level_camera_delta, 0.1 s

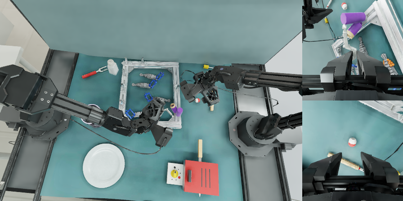R 244 735 309, 2 100 0, -36 1 93, 41. L 46 683 225, 54 66 53, -39 75 -54, 6. Camera 802, 1 93 36, 100 -1 0

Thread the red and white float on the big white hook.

R498504499500508500501 L500500500500500500494
